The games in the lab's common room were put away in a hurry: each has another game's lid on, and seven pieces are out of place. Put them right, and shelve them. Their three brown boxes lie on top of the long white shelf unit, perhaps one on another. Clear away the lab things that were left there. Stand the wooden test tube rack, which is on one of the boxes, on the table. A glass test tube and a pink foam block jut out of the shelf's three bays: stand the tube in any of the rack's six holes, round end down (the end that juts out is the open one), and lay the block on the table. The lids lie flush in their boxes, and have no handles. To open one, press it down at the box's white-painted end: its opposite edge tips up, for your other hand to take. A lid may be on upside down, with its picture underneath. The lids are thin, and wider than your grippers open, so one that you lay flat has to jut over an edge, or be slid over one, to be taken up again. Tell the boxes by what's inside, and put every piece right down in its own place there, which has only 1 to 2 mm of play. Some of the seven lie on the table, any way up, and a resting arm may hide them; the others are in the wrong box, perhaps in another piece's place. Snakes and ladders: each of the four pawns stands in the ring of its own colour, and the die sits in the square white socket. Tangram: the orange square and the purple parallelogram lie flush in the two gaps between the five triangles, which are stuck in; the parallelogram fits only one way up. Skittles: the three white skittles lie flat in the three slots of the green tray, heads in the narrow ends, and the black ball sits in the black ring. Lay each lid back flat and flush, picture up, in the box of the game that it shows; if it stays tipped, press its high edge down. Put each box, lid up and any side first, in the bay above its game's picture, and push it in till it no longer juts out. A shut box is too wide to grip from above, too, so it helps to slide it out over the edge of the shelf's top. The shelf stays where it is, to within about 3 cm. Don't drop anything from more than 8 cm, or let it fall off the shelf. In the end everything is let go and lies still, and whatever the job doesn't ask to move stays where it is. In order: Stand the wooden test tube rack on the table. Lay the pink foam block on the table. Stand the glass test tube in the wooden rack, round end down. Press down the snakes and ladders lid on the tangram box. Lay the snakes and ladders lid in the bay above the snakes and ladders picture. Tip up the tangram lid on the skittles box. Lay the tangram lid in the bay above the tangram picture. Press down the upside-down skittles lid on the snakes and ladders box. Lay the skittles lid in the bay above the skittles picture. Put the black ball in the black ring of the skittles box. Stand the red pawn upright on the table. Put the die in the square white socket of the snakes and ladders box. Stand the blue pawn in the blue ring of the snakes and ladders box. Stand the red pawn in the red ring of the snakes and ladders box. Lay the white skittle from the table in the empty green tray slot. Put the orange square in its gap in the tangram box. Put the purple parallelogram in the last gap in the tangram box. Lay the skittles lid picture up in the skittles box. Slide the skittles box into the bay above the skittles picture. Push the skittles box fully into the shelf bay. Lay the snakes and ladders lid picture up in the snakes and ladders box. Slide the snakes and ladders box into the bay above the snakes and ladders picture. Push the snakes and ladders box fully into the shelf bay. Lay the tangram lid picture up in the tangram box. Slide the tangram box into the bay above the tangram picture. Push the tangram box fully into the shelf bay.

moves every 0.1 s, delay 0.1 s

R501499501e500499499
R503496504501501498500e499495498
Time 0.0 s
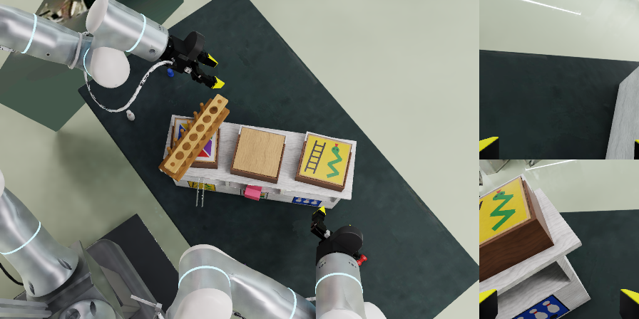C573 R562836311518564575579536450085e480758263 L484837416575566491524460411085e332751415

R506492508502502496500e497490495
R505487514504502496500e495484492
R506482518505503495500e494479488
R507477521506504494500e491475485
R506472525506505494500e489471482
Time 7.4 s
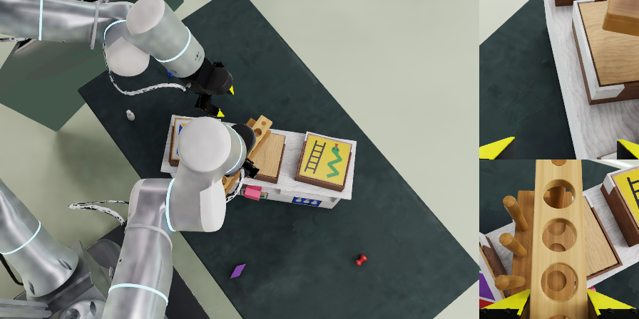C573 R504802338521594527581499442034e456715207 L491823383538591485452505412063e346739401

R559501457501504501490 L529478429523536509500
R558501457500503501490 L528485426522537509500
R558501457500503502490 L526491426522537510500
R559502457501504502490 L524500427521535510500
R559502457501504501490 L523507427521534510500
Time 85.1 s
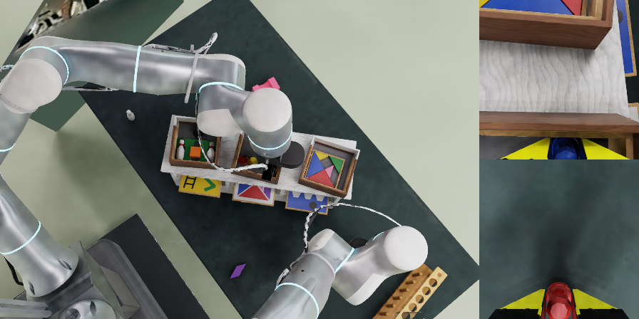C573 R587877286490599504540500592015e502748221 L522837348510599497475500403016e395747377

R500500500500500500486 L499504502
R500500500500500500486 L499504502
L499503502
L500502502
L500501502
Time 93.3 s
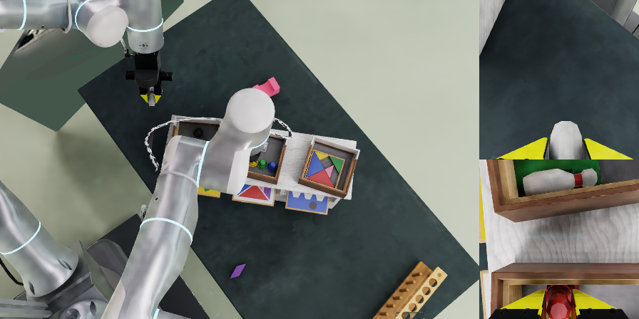C573 R501836352490599504525499597015e459728241 L432870412495582443400498505020e334748411

R501503498 L515521515478501500490
R501503498 L510527510488500500490
R501503498 L503522498493500500490
R501503498 L501519497
R501503498 L500511497
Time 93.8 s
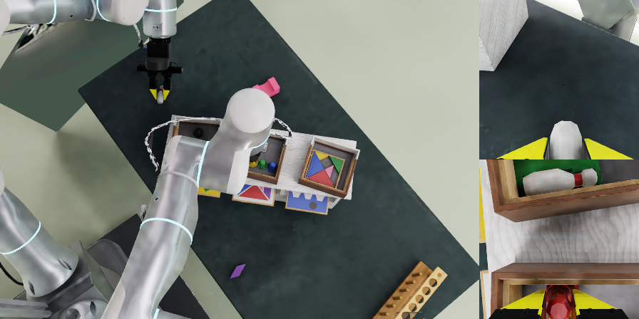C573 R501836352490599504525499597015e459728241 L436879416495567426400500506020e345763420

R501503498 L500506497
R501503498 L501502497500501500520
R501503498 L501500498500501500520
R501503498 L500500499500500500516
R501503498 L501499499
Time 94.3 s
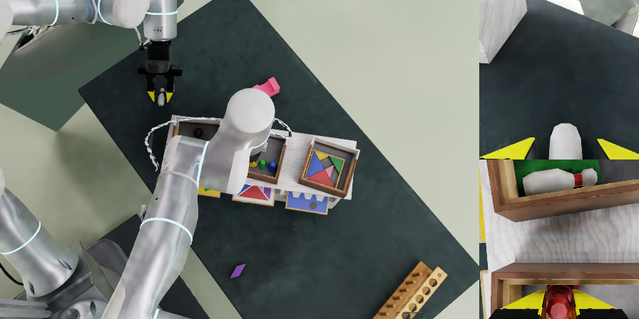C573 R501836352490599504525499597015e459728241 L436880415495567426400500506038e345764420

R501503498
R501503498
R501503498
R501503498
R501503498
R501503498
R501503498
R501503498
R501503498
R501503498
R501503498
R501503498
R501503498
R501503498
R501503498
R501503498
R501503499 L500493504
R501503500 L501487508
R500503501 L502481513501500499500
R500503502 L502479514503500499500
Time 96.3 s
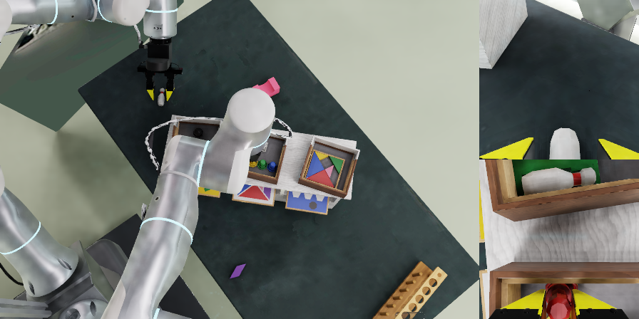C573 R502836352490599504525499597015e459728241 L436876417495566425400500507038e344761419

R500503501 L501481508513500499500
R500502500 L499482501522500498500
L498479492527502497500
L497480490530502497500
L498480487532502497500
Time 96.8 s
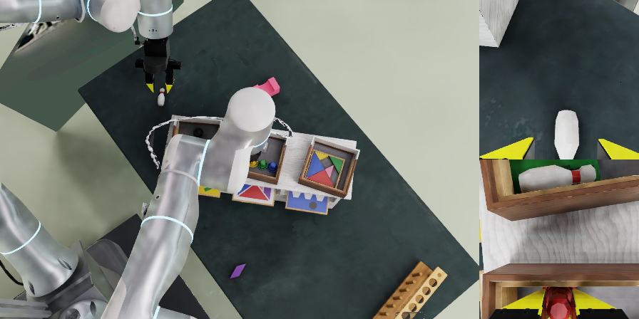C573 R502837353490599503526500597015e459729242 L437870420498593463400499504038e336748411

L498480484532503498500
L500483489527504498500
L503487498522503498500
L502493501512502499500
L501496498503502499500
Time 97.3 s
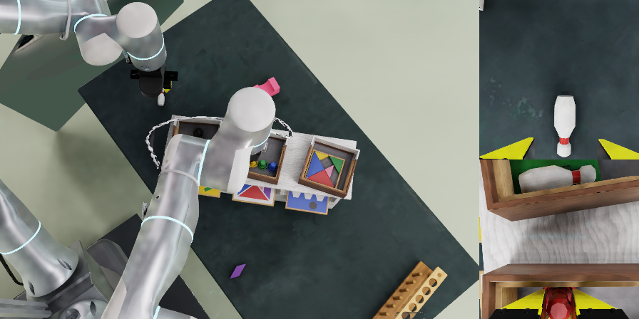C573 R502837353489599503526500597015e459729242 L437865418500600499400500506038e330738403

hold
L497501502
L498501501
L498501501
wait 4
R500500500500500500514 L499509497500499500500
R500500500500500500507 L499518494500498500500
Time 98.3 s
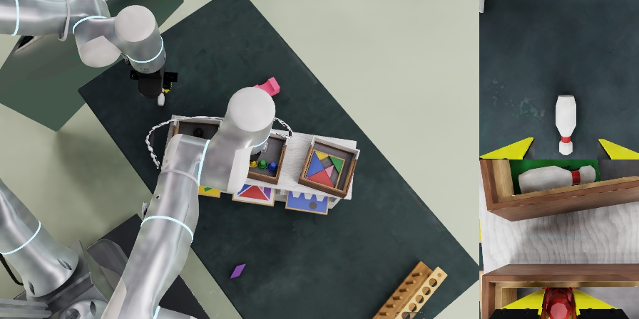C573 R502837353489599503526500597017e459729242 L437865419501600500400501506038e331738403

L497527491500498501500
L496531491
R500497500 L496530493
R500494500 L496528496
R500487501 L498520498
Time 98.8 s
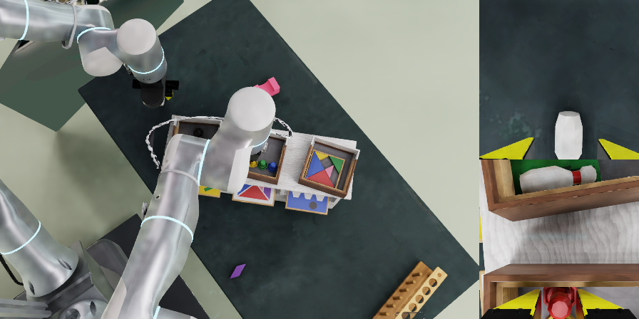C573 R502836352489599502526501597022e459728241 L436878416501600500400501505038e335740405

R500481502 L499513499
R499467504500499499500 L501506501
R499456505500498499500 L501503501
R490464510494485497521 L501501501500499500462
R481479513487472495521 L501501500500499500462
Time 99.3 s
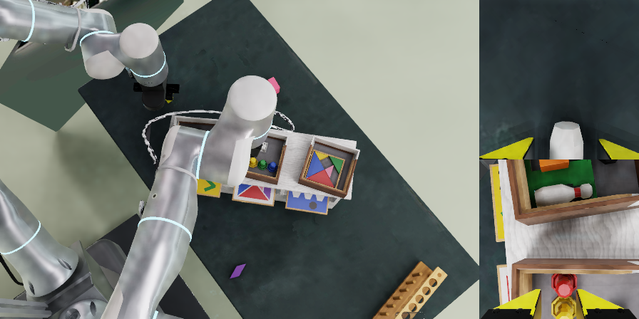C573 R500822352492599492511509599036e457729244 L436880416500600500400500504022e337742407

R471496516483466494512 L500501500500499500477
R468505515482463494500 L500501500500500500482
R468508513484463495500 L500501500500500500482
R469507511487463497500 L500501500500500501482
R469505507493463500500
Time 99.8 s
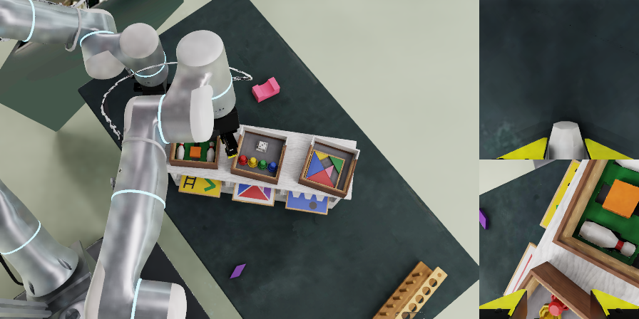C573 R490822356513594467455535582043e452733252 L437880416500600500400500504019e337742407

R468503505498463503500e491486485
R469502501503463508500e505480471
R472500501507463511500
R474500498510464516500
R474502496511464519500
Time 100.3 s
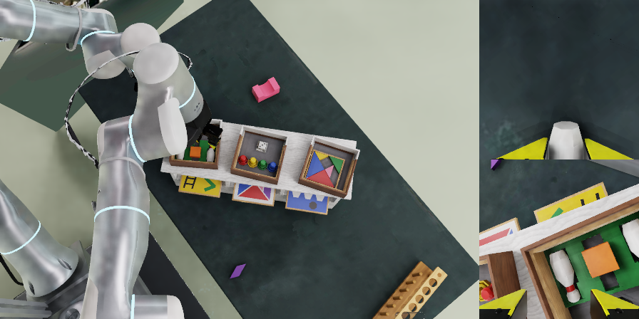C573 R474823361515598487408519534043e455729244 L437880416500600500400500504019e337742407

R482502498509473516500
R487500502506481512500
R493500503503490506500e530510492
R497501501501498502500e520508496
R498501500
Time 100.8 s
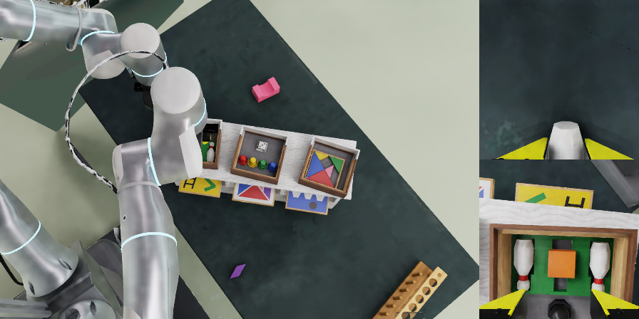C573 R468824362501600500400501505043e469729234 L437880416500600500400500504019e337742407

hold
hold
hold
R501508494500502500500
R501517488500504500500
R501525487e518507494
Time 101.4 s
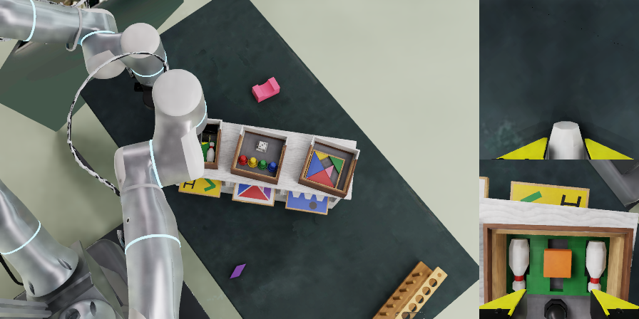C573 R468825361500600501400500508043e472731234 L437880416500600500400500504019e337742407

R502528490499501500500e521511498
R498529494
R498529494
R498521497
R500515498e514511504
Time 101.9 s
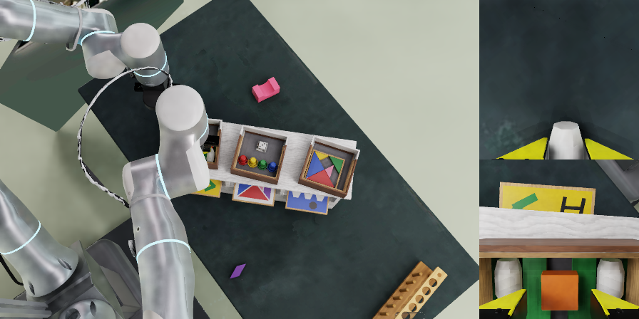C573 R468836359500600501400500509043e478733233 L437880416500600500400500504019e337742407

R501508500e514510502
R498505499
R498502500
R498501500
R499502500500500500460
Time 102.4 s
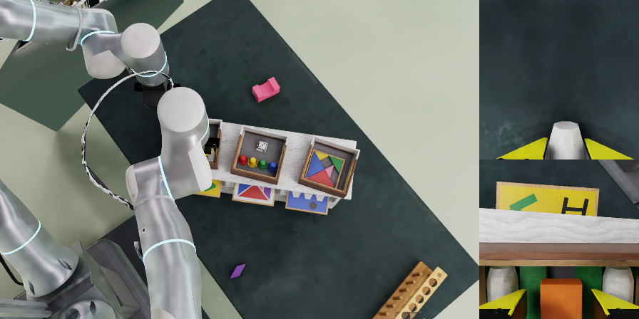C573 R469838359500600500400500509043e480735233 L437880416500600500400500504020e337742407

R500502500500500500460
R499501500500500500473
R499501500500500500474
R499501500500500500474
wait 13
R500498499 L499491499
R500495500 L500481500
R500488500 L503469499
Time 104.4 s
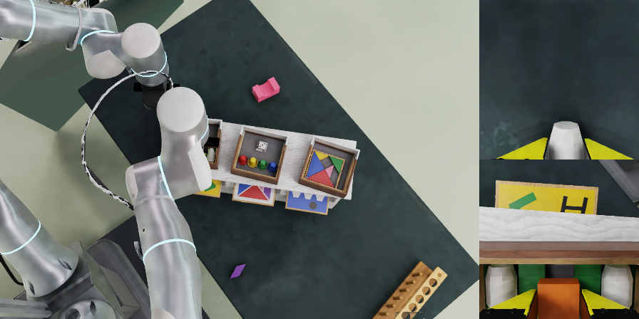C573 R468838358500600500400500509028e481736233 L435877416498600499400498504020e335740405

R500482501e508503495 L507461498
R500466504e508501492 L514447489
R500454506 L519436480
R513453505502509501490 L525427475501502496490
R524458503503518500490 L526425474501502496490
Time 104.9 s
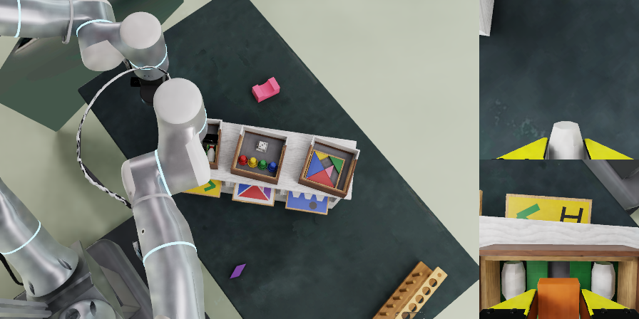C573 R470824358500600498402500518028e482735231 L440853408497600499400497504020e330735400

R544476499502532499490 L525428473501502497490
R560491495501543499490 L525430471502502497490
R568499492500545499490 L526436468502502497490
R569500492501545499490 L527440464501503496490
R567498494501546499490 L529451459500503497490
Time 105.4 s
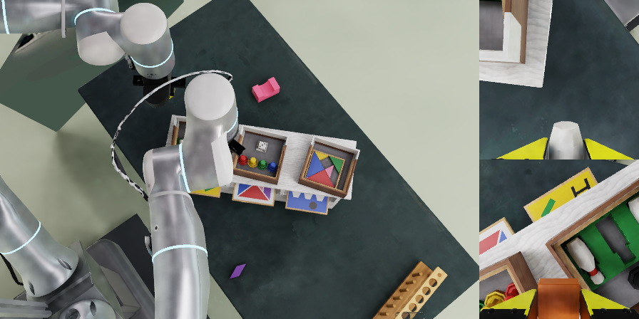C573 R494822356500600499435500576028e480733229 L448827396498600499400498505020e329730395

R566497494501546499490 L529461454501503498490
R567497495500545499490 L533479445501503499490
R566498494500545499490e490503519 L535492437500504499490
R567499496501545499490e490506524 L532509437500505500490
R568498495500545498490 L530519440500504500490
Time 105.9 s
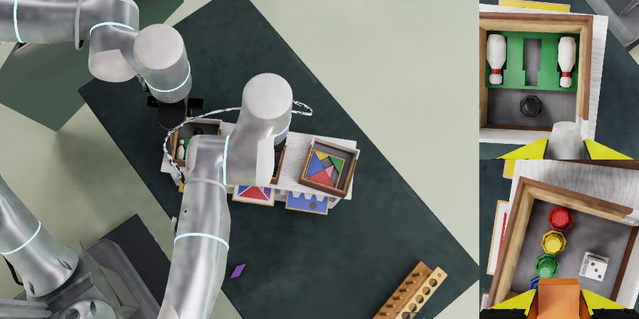C573 R526824352498600500523501597028e479736237 L464820369501600500400501507020e341729391

R568498495500546498490 L521520457500503501490
R567499495500546498490 L513517472500503501490
R567500494500543499490 L507508488
R568499496500541499490 L502502495
R549500497500530498490 L501499498
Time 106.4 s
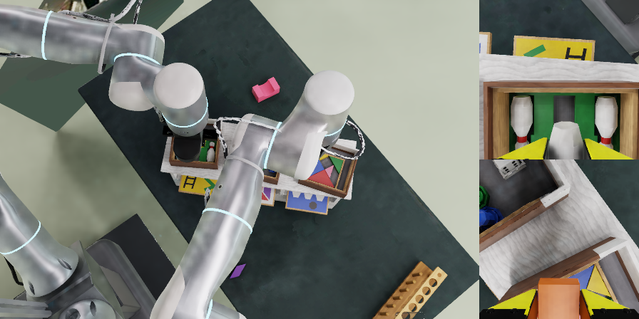C573 R552824349498600499582502557028e479744247 L468826360499600500400500509020e351729390

R530502498501519498490 L501498499
R510501499501509500490
R505498499e497501504
R503496499e496499503
R503495500
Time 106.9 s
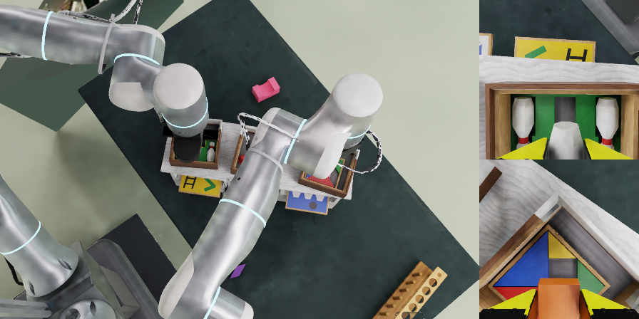C573 R559826348499600500591501542028e481750253 L469825360500600500400500510020e351729390

R501495501
R501495501
R501496501
R501497501
R501498500
hold
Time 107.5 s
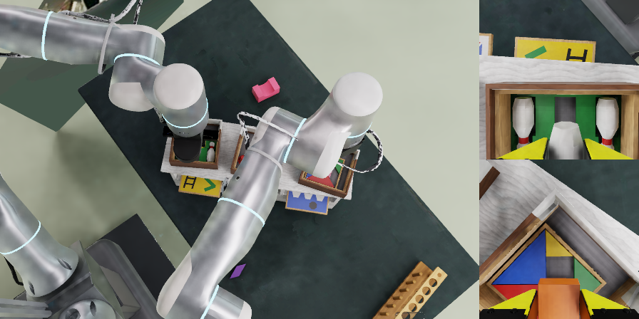C573 R560825348500600500591500542028e481750253 L469825360500600500400500510020e351730390

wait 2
R498506502 L498509497
R497513505 L497519494
R497523503 L494529495
R497531500 L494536499
R498529496 L495531501
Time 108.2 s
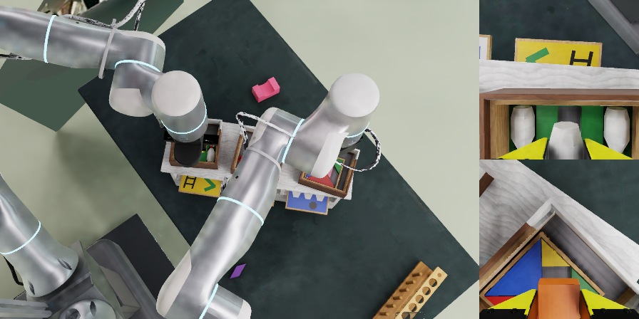C573 R559830351500600502591499542028e481750254 L469832358502600500400502510020e352730391

R499524495 L496524500
R500514498 L497516500
R500510498 L497513500
R500507499 L498510500
R500507499 L499509500
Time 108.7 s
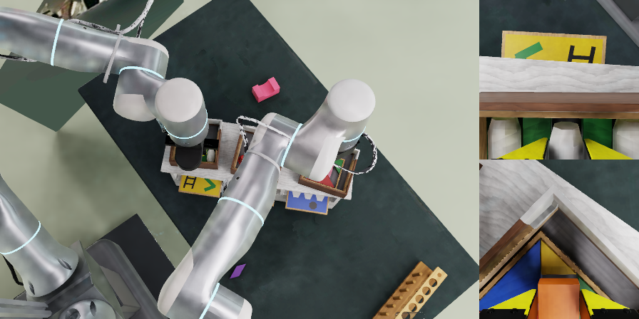C573 R559835350500600501591500542028e481751254 L468839358501600500400501510020e354732392

R500508499 L499506500
R500510498 L498505501
R500511498 L498504501
R500510498 L498503501
R500508498 L498503500
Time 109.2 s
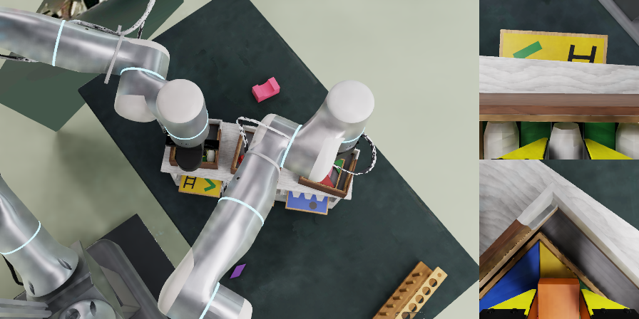C573 R559837350500600501591500542028e481751254 L469840358501600500400501510020e355732392

R500506499 L498503500
R500505499 L499503500
R500505499 L499502500
R500505499
R500503499
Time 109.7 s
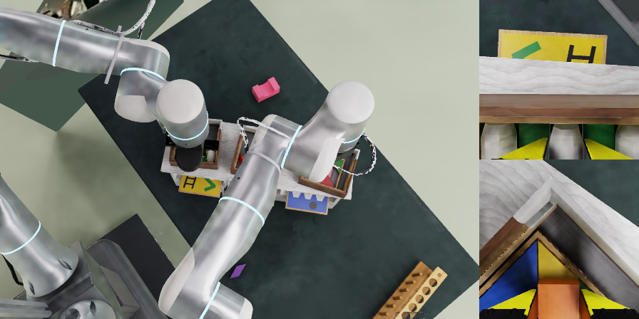C573 R559838350500600500591500542028e481752255 L468840358500600500400500510020e355732392

hold
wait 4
R499501500500500500514 L499501501500500500514
R499501500500500500507 L499501501500500500506
hold
hold
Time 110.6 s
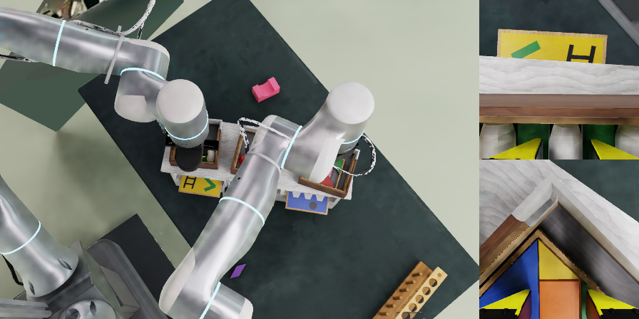C573 R559839349500600500591500542035e481752255 L468840358500600500400500510026e355732392

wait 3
R500496500 L500497500
R500494500 L500494500
R500488501 L501487500
R501483502 L502480500
R501470504 L505464498
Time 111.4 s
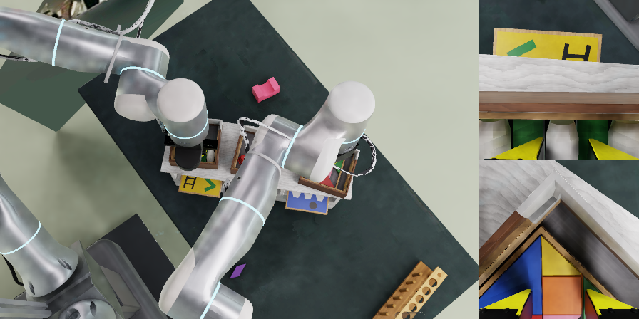C573 R559835349499600499591501542035e481749252 L467837359498600500400498509025e355731391

R501460504 L506453496
R495457498510500502506 L515461471504504496511
R489460489519502505506 L521476448507508495511
R480467473525503510500 L521495428508512497507
R477472467529504512500 L520507423509512497500
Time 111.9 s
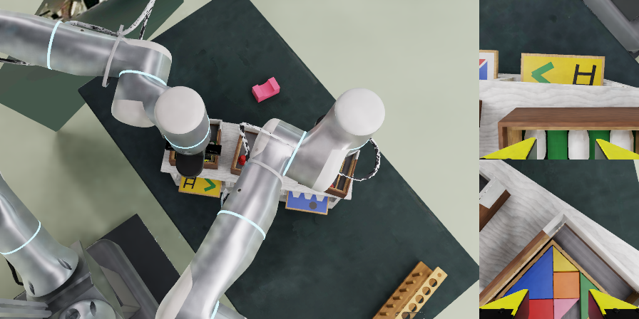C573 R555821348494597523592497540040e482741237 L473826345502600507401501515036e359729385

R474475465530504514500 L519518424508512498500
R474475466531503514500 L517525425508512498500
R475474470531503513500e511490415 L516531428508510498500
R476475471531503514500e511500421 L514534428507510499500
R478476471530504513500 L515536429507511499500
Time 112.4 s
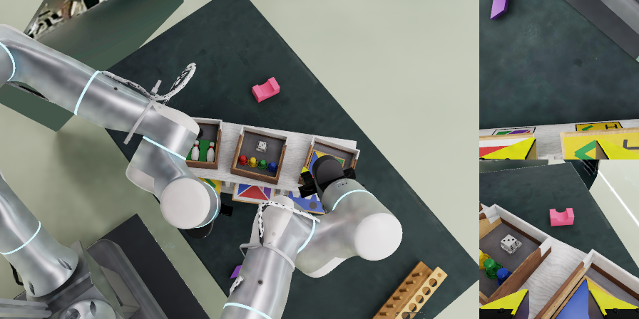C573 R543808337477567571594497533040e488730198 L481838315508598520404502529036e379730368

R480475471530504513500 L515538430507510498500
R486481478522503510500 L514539430507510498500
R495486487515503508500 L514539430508510499500
R498491495508501503500 L515539433508510499500
R501497497 L516540435508510498500
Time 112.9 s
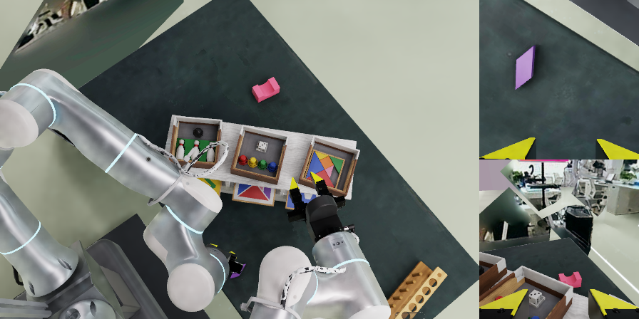C573 R536800329474534590596500528040e492734176 L490856287515594530409501542036e398738347

R502498499 L514531457506508498500
L512522477505507499500
L509509493503504499500
L505502497
L502498497
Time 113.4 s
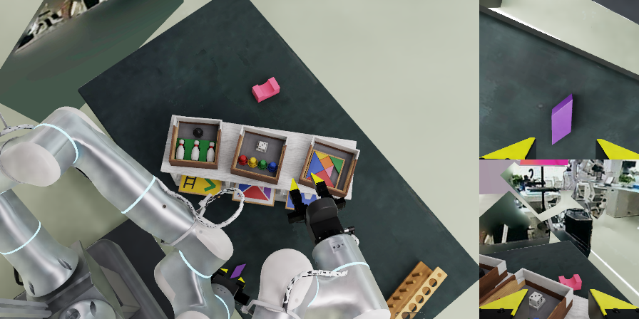C573 R537800329474534590596500528040e492735175 L494866277520591535413499549036e406745333

L502497497
L501497497
L501497497
L501498498
hold
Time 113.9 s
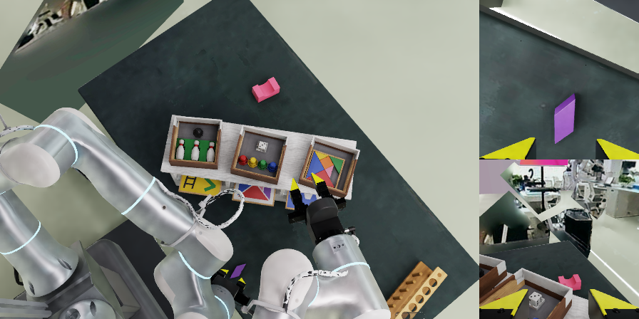C573 R537800329474534590596500528040e492735175 L495865276520591535413500550036e406745333

hold
hold
L501509502
L502519505
L501528509
L501531512
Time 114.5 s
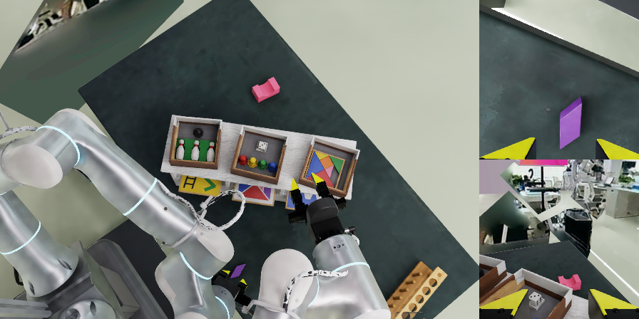C573 R537800329474534590596500528040e492735175 L496869276522591535414501551036e408746333

L501529512
L502526511
L502519507
L501513504
L500507501
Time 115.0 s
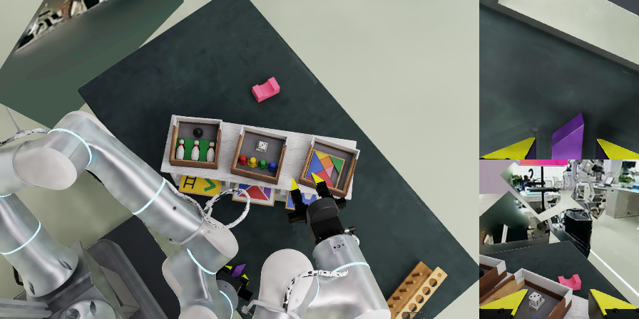C573 R537800329474534590596500528040e492735175 L497879279521591535414500550036e411751333

L500503501
L500502502500499500464
L500501502500499500464
L500501502500499501479
L500501502500499501482
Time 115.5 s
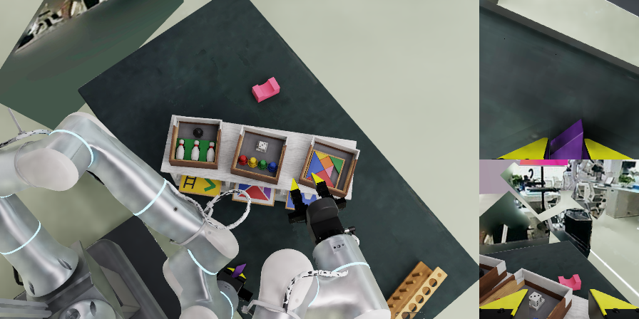C573 R537800329474534590596500528040e492735175 L497879279520591535413500550019e412752333

L500501501500499500482
L499501501500500500482
hold
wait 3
L499491500
L500481500
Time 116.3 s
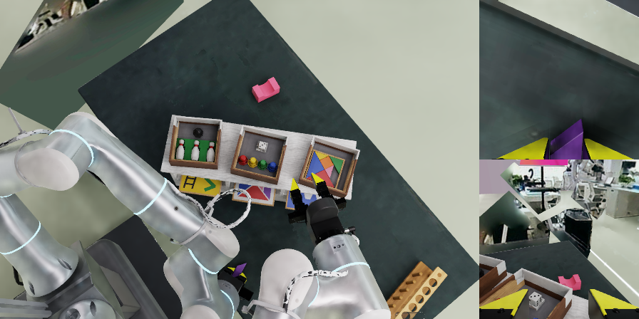C573 R537800329474534590596500528040e492735175 L496879280519591536413499550019e410750335

L503469501498499500490
L506461502495498499490
L510455521482495500490
L513452539469491502490
L518449560466486504490
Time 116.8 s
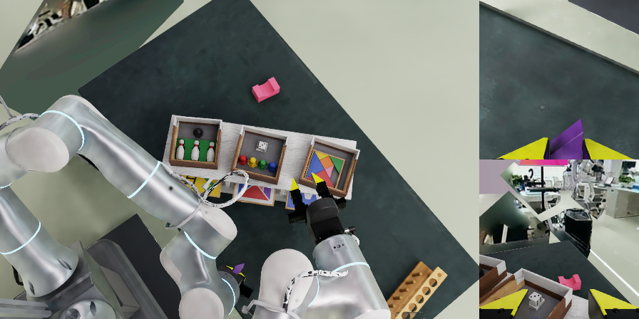C573 R537800329474534590596500528040e492735175 L497864282516598514412507547019e406747348

L520450567468484505490
L521449562479484507490
L522448559489485510490
L523450544491488508490
L521454534489489504490
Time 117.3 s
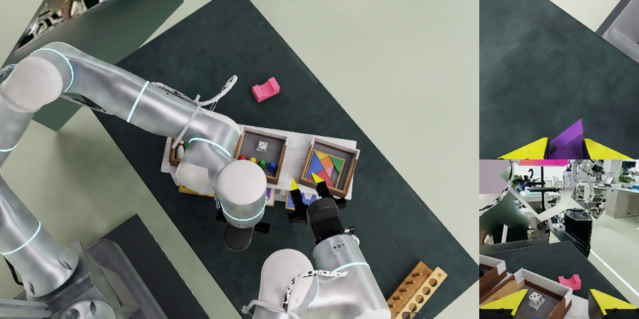C573 R537800329474534590596500528040e492735175 L503842307499599483403503523019e396750379

L513467529481491500490
L509476527473491497490
R487500491 L503482531468490497490
R475500483 L502485532466490497490
R458503480 L503482535465490497490
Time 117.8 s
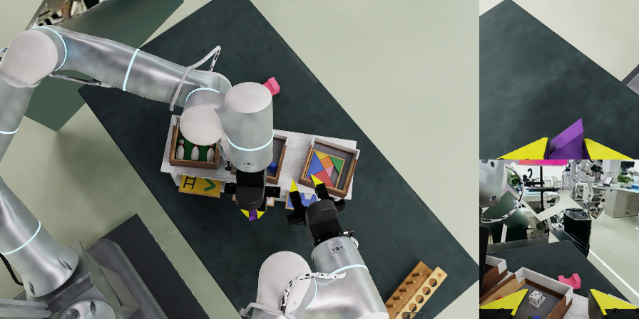C573 R534800326475534590596500527040e491735173 L508827315508580441401514507019e388760397

R448504481 L504479536464490499490
R461506497 L508473541464489501490
R480505513 L511468545464488502490
R495504513 L512465547465488503490
R498503507 L511465546466490504490
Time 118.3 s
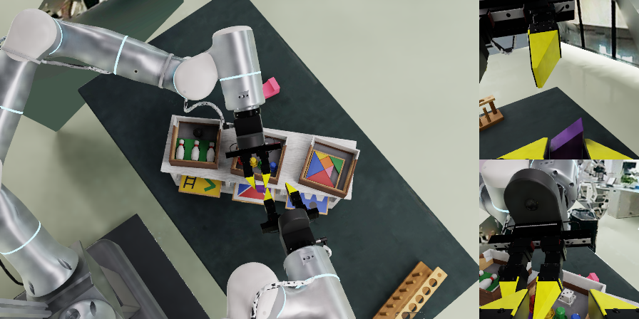C573 R521802325474534590596499528040e489734167 L513810332521531407402509481019e377780416

R500501502 L509473535475493503490
L507481523484495502490
L503488509492498500490
L501494503
L501497501
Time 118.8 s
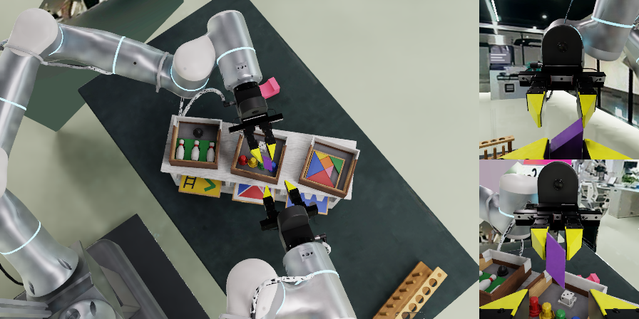C573 R521802325474534590596499528040e489734169 L515802342527507404404500473019e373791421

L501496501
L501496501
L501496501
L501497501
hold
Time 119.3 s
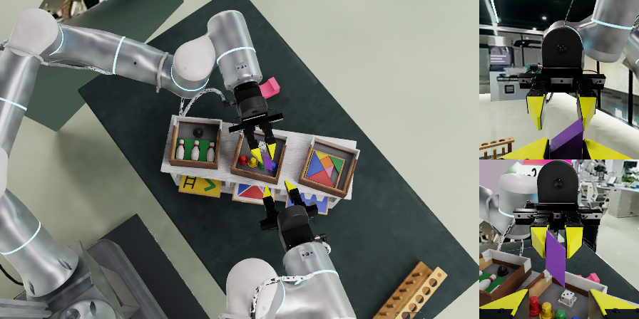C573 R521802325474534590596500528040e489734170 L516801342527506404404500472019e373791421

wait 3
R497500509500500501492
R493500518499500501492
R490501525499500501495
R487501528
R488504525
